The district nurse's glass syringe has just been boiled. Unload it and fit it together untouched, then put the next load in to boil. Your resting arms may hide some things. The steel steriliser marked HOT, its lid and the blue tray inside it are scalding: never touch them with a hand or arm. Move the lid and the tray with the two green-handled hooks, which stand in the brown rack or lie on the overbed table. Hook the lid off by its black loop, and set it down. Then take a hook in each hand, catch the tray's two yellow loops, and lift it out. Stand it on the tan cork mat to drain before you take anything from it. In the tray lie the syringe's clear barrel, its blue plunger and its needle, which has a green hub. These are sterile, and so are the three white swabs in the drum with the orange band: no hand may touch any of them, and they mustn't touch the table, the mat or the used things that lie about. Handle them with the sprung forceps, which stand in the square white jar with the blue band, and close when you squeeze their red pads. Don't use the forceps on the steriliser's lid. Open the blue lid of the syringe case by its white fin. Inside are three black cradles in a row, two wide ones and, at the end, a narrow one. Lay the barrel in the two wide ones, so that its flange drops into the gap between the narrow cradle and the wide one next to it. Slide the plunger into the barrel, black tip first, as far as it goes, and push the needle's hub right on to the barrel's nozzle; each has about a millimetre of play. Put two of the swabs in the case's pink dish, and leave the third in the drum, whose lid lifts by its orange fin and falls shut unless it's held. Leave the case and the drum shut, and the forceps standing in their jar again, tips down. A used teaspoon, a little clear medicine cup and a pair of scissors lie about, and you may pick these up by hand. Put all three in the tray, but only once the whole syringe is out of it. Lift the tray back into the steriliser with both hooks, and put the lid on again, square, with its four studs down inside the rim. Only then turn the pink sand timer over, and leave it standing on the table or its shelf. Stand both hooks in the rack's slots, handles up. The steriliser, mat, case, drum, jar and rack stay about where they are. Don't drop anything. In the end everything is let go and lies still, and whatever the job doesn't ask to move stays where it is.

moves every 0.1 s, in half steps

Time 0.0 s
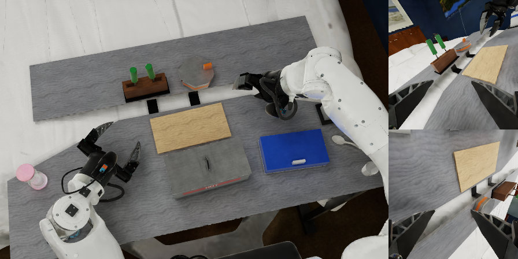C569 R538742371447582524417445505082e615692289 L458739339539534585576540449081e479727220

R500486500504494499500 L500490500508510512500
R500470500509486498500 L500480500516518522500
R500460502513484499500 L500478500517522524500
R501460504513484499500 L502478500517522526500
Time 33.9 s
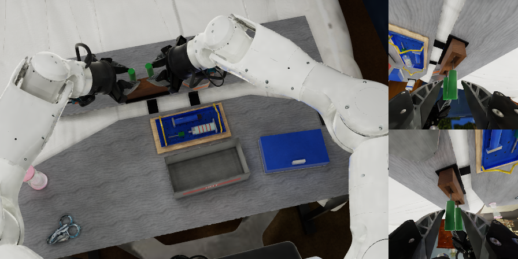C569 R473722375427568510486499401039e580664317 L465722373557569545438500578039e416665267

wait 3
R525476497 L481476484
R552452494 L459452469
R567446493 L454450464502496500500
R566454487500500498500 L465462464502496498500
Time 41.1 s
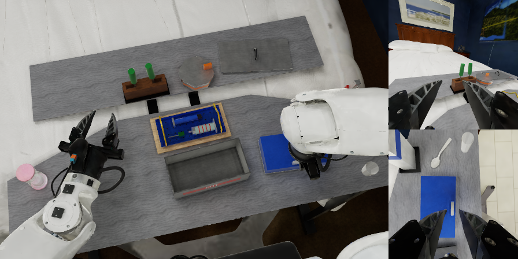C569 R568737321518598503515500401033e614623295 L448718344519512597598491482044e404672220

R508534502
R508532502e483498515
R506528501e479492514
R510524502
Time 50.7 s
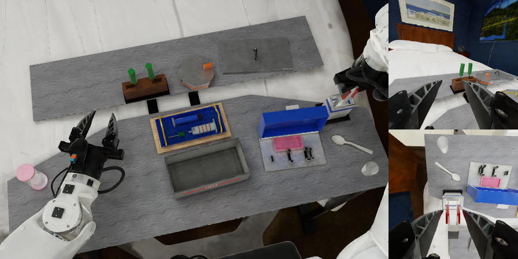C569 R600722361501600501402501480048e581608300 L448718344519512597598491482044e404672220

R498518498
R498516498
R498518498
R496518497
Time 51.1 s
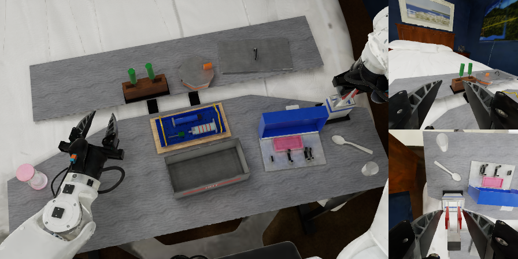C569 R600724361501600501402501480048e582609301 L448718344519512597598491482044e404672220

R496514499
R498508498500500502478
R498504500500500502478
R498504498500500500487e491502504
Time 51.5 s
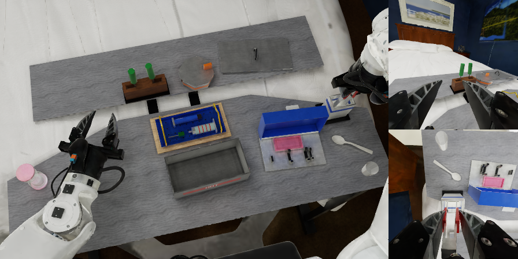C569 R600725361500600501402500480028e582610302 L448718344519512597598491482044e404672220

Re491502504
R499502496
hold
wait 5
R500482498
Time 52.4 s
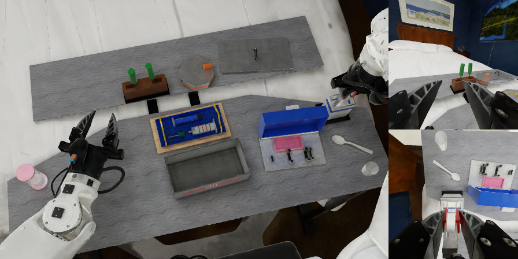C569 R600725360500600501402500480027e581609301 L448718344519512597598491482044e404672220

R500462498
R502448500504500499500
R500446502506500499500
R500448500
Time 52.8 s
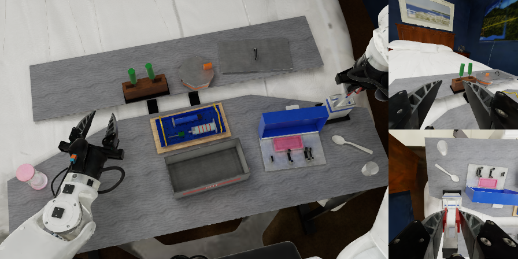C569 R600717359500600502402501480027e580605297 L448718344519512597598491482044e404672220

R500448500506500499500
R500448500507500497500
R500446500
R497442487518500502500
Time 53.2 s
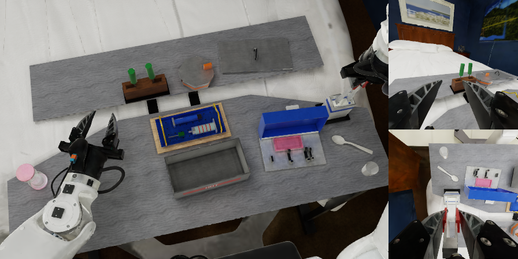C569 R599707358501600507402502480027e579599290 L448718344519512597598491482044e404672220

R492440472534502505500
R471450461536508503500
R450460463533514499500
R464476476517508497500
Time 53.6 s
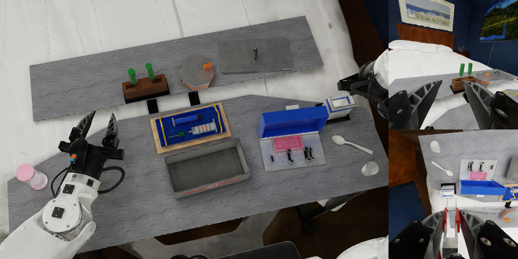C569 R593700352501596528401504487027e574589274 L448718344519512597598491482044e404672220

R459488483511508496500
R444498484513516495500
R430500475513518495500
R458496485509510496500e469494473
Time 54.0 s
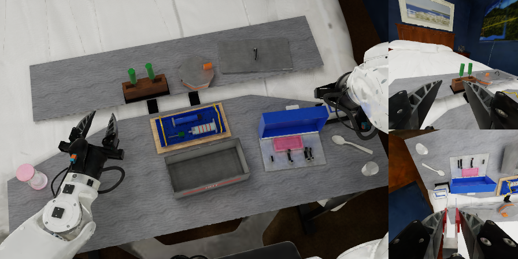C569 R583700348507593536400508499027e564587267 L448718344519512597598491482044e404672220

R457498489509508496500e473496474
R439498489513516497500
R428502481513516495500
R430500485508518502500
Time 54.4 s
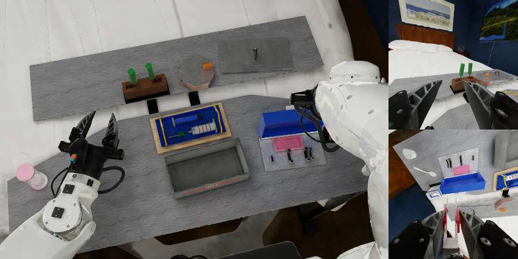C569 R571700345512590541401508512027e556586262 L448718344519512597598491482044e404672220

R427500487502520509500e495498485
R434498494502516511500e514494493
R427498497503516517500
R427498499503520517500
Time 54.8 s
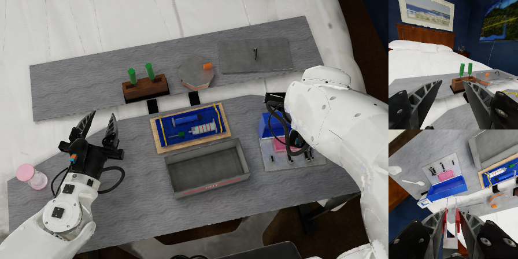C569 R558701342510591540404499527027e555586261 L448718344519512597598491482044e404672220

R431496500503518513500
R431498500504518511500e509500508
R427500499503520513500e515500515
R425500497501518516500
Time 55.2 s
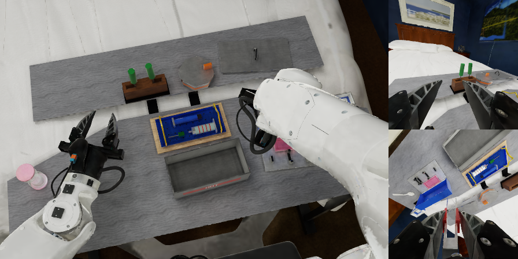C569 R546701341509591540409491540027e555587262 L448718344519512597598491482044e404672220

R429502499501518515500
R426506503503520515500
R434508503501516513500e502508529
R442514504498520512500e506510542
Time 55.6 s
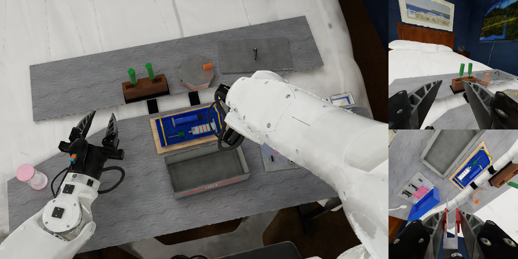C569 R532703341506592540418481555027e553588266 L448718344519512597598491482044e404672220

R435518507492528517500
R443520509487530514500
R457518510484530509500
R463518511482530509500e498526557
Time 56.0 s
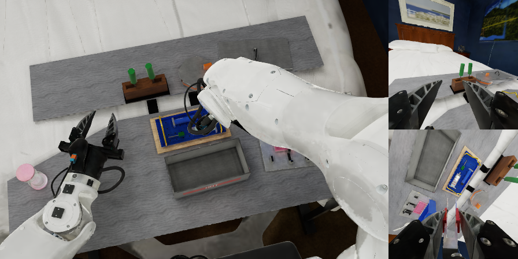C569 R522707342506595529435482573027e551593276 L448718344519512597598491482044e404672220

R463520511481530510500e504530560
R461524512481530512500
R464524515481530510500
R469522514482528509500
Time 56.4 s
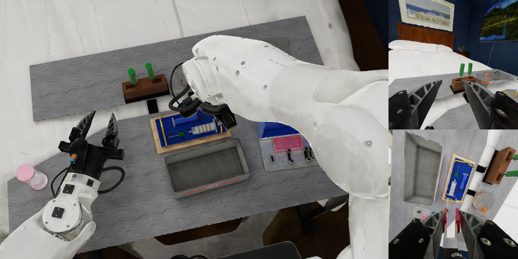C569 R515712344504599515454489588027e550599286 L448718344519512597598491482044e404672220

R477520514487524505500
R481516512489520504500
R488510508493510503500e507518526
R490506510495508503500e510516522
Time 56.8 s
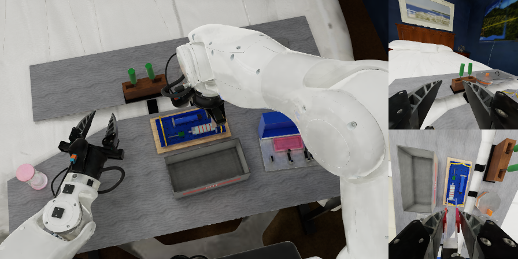C569 R513715345503600507464495593027e550604292 L448718344519512597598491482044e404672220

R486506507495510505500
R486506507495512505500
R489506506495510505500
R488504508495510503500
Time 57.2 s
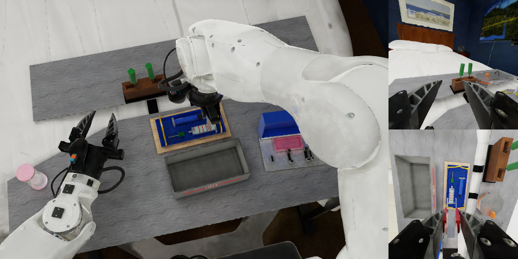C569 R511716346501600503471497596027e550606295 L448718344519512597598491482044e404672220

R490504508493510503500
R493502507498506502500
R497500505
R497498505
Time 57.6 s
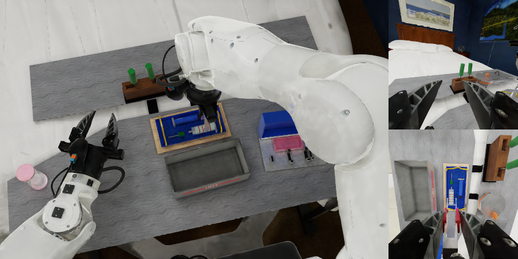C569 R509717347500600501475500597027e549608297 L448718344519512597598491482044e404672220

R497498504
R499498504
R499496504
R499498504
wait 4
R498512500
R498522498
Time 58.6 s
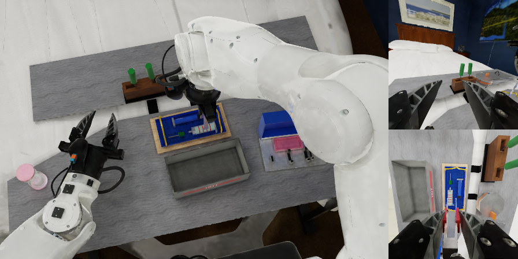C569 R509718347500600502475499597027e549609297 L448718344519512597598491482044e404672220

R499524496
R501520494
R501518496
R503516496
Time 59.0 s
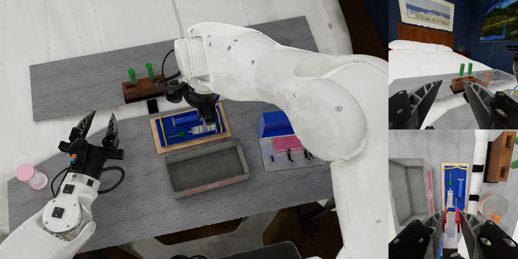C569 R509722347500600501475499597027e549610298 L448718344519512597598491482044e404672220

R503516496
R500516498
R501512496e506508509
R501506494498500502487e509504506
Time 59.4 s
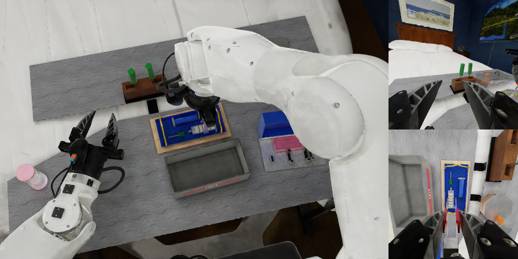C569 R509724347501600501475499597026e549612299 L448718344519512597598491482044e404672220

R500500492498500502487
R500500492498500500491
R499500496500500500491
R499500496500500500491
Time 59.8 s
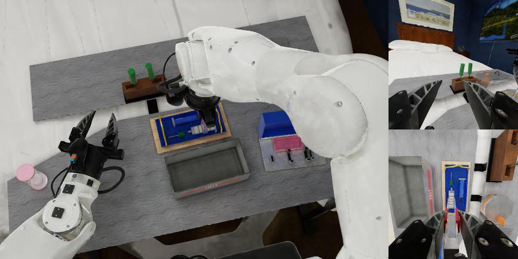C569 R509724347500600501475499597024e549611299 L448718344519512597598491482044e404672220

hold
hold
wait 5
R500470500
R500438500500502500490
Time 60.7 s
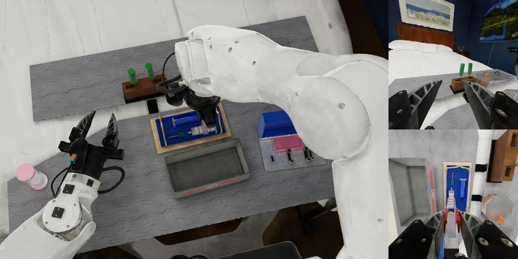C569 R509721345501600500476500597024e550610298 L448718344519512597598491482044e404672220

R502422502500504502490
R503422505502504502490
R516434493502504500490
R526444481502504500490e542462474
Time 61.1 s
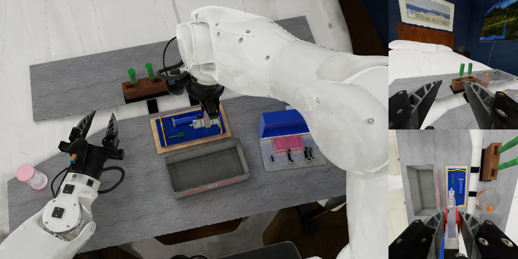C569 R511707344501600500478500598024e554603292 L448718344519512597598491482044e404672220

R542468464e556464477
R548484455500504502490
R553494450
R554494454500504502490
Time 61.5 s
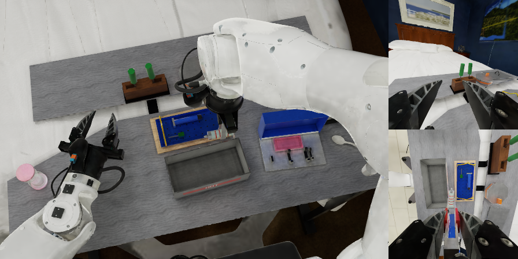C569 R521705334501600500480500598024e563596287 L448718344519512597598491482044e404672220

R558496455
R558498455
R536498473
R542500484502504500490e548494487
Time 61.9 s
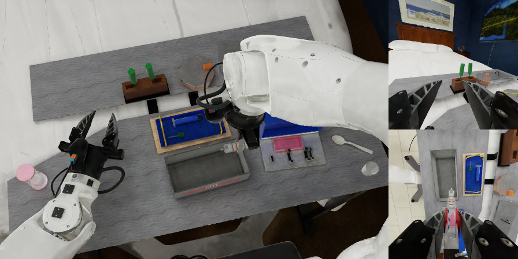C569 R530704327501600500481500598024e572592281 L448718344519512597598491482044e404672220

R559502484e558496486
R564504477
R565504491500504502490
R569506502
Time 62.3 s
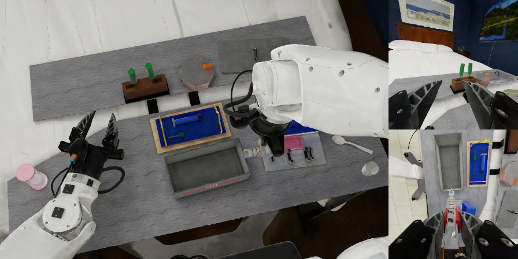C569 R543705324501600501483500598024e582591278 L448718344519512597598491482044e404672220

R574508505500504502490
R545506501
R544506503
R560508508500502502490
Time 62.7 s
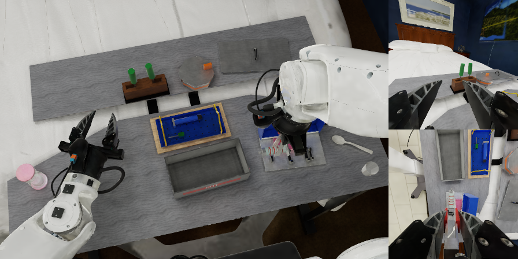C569 R554707325500600501484499599024e588592276 L448718344519512597598491482044e404672220

R574510509500506502490e553512491
R546506503e540510496
R538514502
R544520505
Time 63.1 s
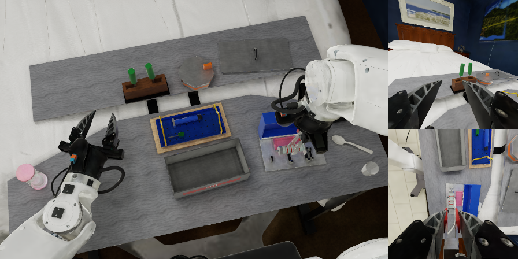C569 R565709327500600501485499599024e595593275 L448718344519512597598491482044e404672220

R544522505498504500490
R532518503
R518520504
R509522504
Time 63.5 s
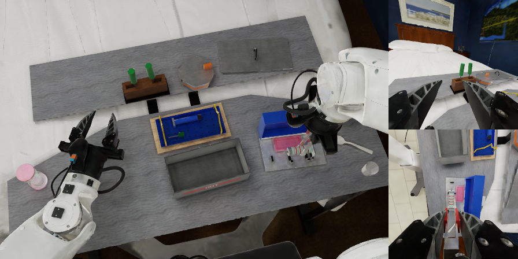C569 R570713327500600500487500599024e597595276 L448718344519512597598491482044e404672220

R506522501
R506520501
R504516501
R504516499
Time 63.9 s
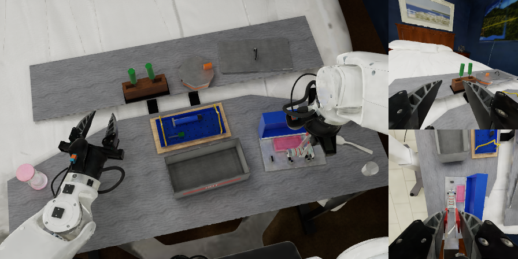C569 R571716327500600500487500599024e597596279 L448718344519512597598491482044e404672220

R504516501e512510509
R504516499e512510509
R500512500
R500506500
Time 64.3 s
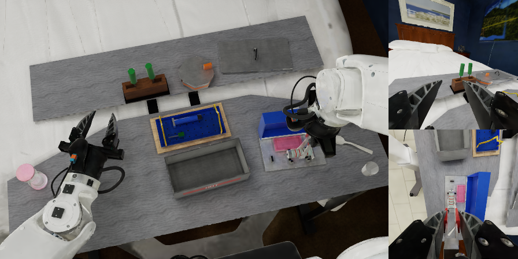C569 R571718327500600500487500599024e598598280 L448718344519512597598491482044e404672220

hold
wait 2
R502508502
R501516504500498500490
R501522504
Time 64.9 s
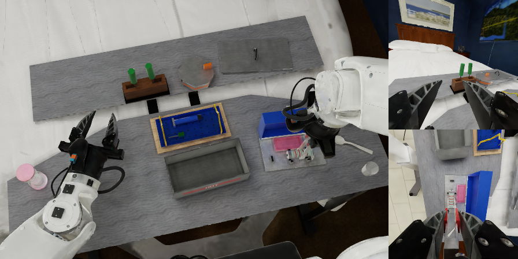C569 R571720328500600500486500599024e598599282 L448718344519512597598491482044e404672220

R499522504
R500518500
R500516500
R500514502
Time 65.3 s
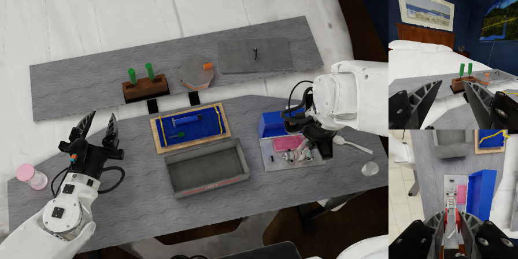C569 R571724328500600500486500599024e598600284 L448718344519512597598491482044e404672220

R500512500
R502512502
R502514502
R502508502
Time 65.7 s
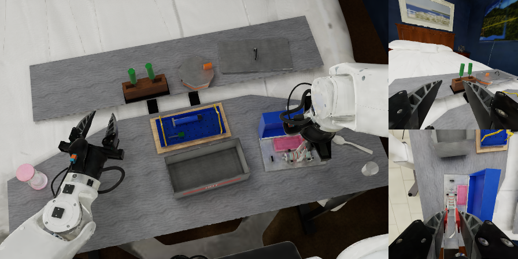C569 R571726328500600500486500599024e598601286 L448718344519512597598491482044e404672220

hold
hold
hold
R500502502500500500507
R500502502
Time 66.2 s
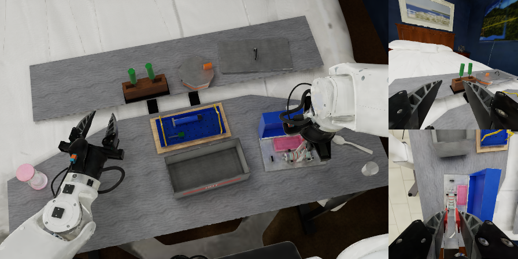C569 R571726328500600500486500599024e598601286 L448718344519512597598491482044e404672220

R502500500
hold
hold
R502500500500500500514
hold
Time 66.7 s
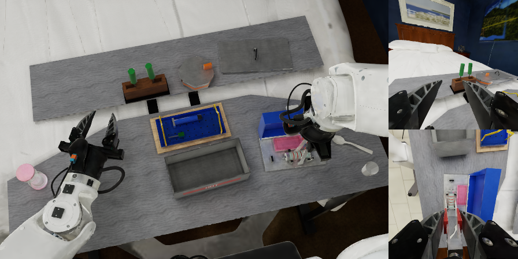C569 R571726328500600500486500599033e598601286 L448718344519512597598491482044e404672220

R500500500500500500496
R500500500500500500489
R500500500500500500493
hold
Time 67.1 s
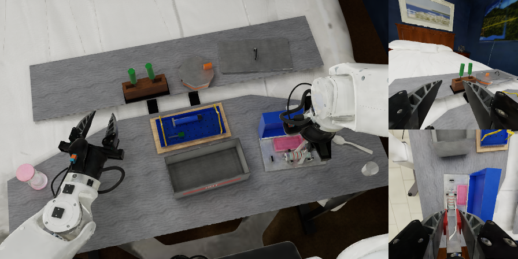C569 R571726328500600500486500599028e598601286 L448718344519512597598491482044e404672220

hold
hold
R500474500
R500446500
R498432502
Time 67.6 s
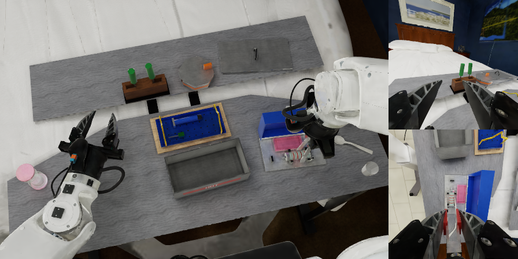C569 R571720328500600499486501599028e599599282 L448718344519512597598491482044e404672220

R500430502
R500458502502456500500
R499484504502412500500
R503500496500398498500e526510495
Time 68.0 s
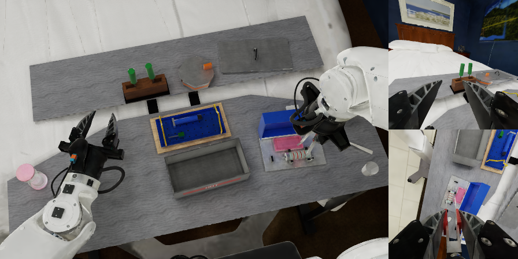C569 R572713328500600501446500584028e600596276 L448718344519512597598491482044e404672220

R501500496500398500500e535518497
R495500497498398502500
R496500499500398500500
R496500499500398502500
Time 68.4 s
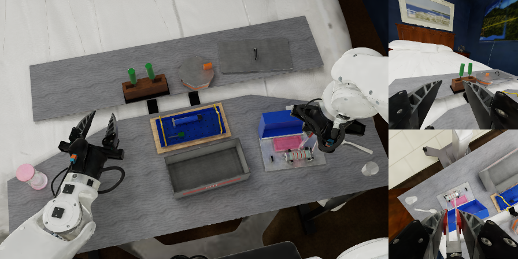C569 R572713328501600500402501522028e607601276 L448718344519512597598491482044e404672220

R494500499500398502500
R494500501502398502500e581570503
R492500498499398504500e593596505
R488502498497400505500
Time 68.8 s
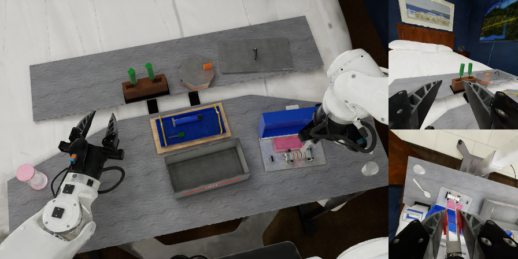C569 R572713328501600501413501450028e620612276 L448718344519512597598491482044e404672220

R487502501499400506500
R505500497498384498500e476472499
R512498492497364493500
R488492481496380491500e449454508
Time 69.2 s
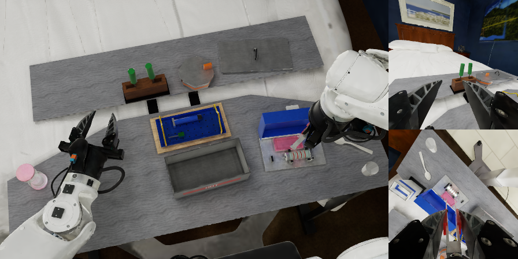C569 R568713330494600504447500415028e618610277 L448718344519512597598491482044e404672220

R467486471495400487500e432446514
R452484467493428484500e422446521
R460488486498472491500
R455490493500486498500
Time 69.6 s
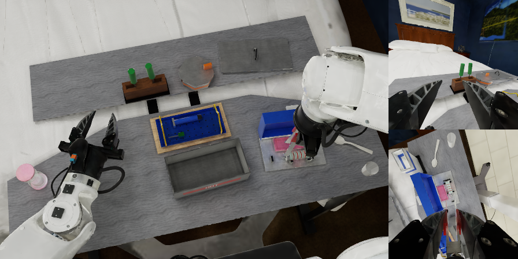C569 R560710326500600500484500401028e607603280 L448718344519512597598491482044e404672220

R438486491500482500500
R429484489500476500500e440472514
R452490494500484500500e450476506
R453490498500484498500
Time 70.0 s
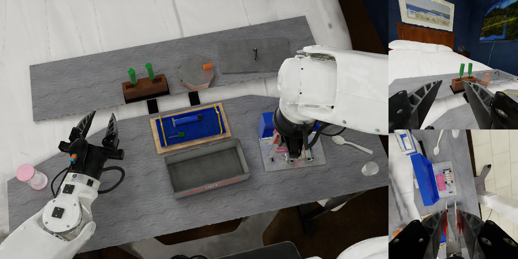C569 R548707325500600500496500400028e599599282 L448718344519512597598491482044e404672220

R437488497500480500500
R425486497500478500500
R454492497500486498500
R454494507500490498500
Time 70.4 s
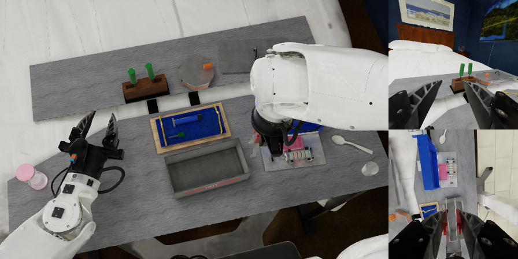C569 R537705325500600500507500400028e591598285 L448718344519512597598491482044e404672220

R438494516500490500500
R427494519502490500500
R430498524500492500500
R432502531500494500500
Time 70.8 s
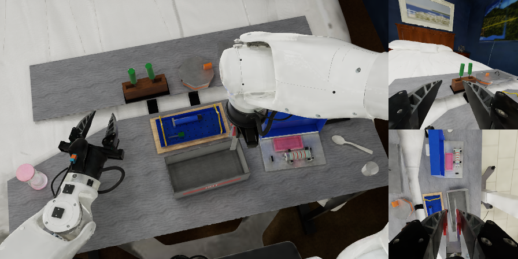C569 R524704330500600500512500401028e581599290 L448718344519512597598491482044e404672220

R433504535500494500500
R455502519
R454502523500494500500
R443502531
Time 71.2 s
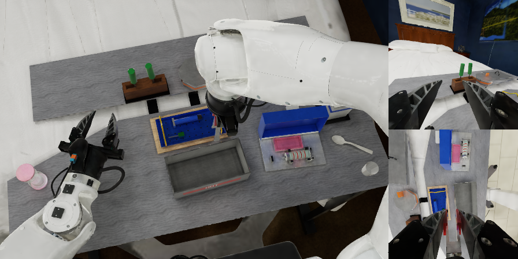C569 R515704335500600500514500401028e571601294 L448718344519512597598491482044e404672220

R431502537500494500500
R453504521
R452506523
R443508531500494500500
